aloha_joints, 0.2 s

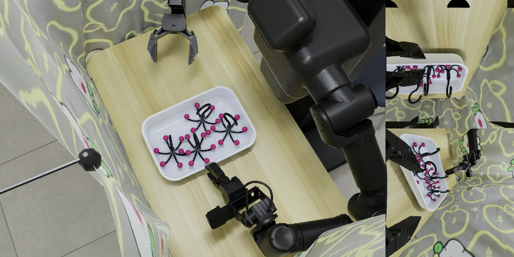R joints 56 -33 -39 -146 -34 19 54, 287 -199 177, 46 80 -39, 86 -50 -1, 107. L joints 6 56 2 -111 140 68 37, 318 151 96, 9 -76 -65, -2 -65 76, 27. Camera 514 413 1316, -16 -32 -93, -90 45 0
[0.100, 0.981, 0.042, -1.938, 2.450, 1.190, 0.647, 0.25, 0.974, -0.573, -0.686, -2.549, -0.589, 0.327, 0.944, 1.00]

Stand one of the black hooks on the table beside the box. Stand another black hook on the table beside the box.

[0.361, 0.782, 0.360, -2.150, 2.253, 1.175, 0.601, 0.34, 0.979, -0.563, -0.645, -2.528, -0.573, 0.278, 0.965, 0.90]
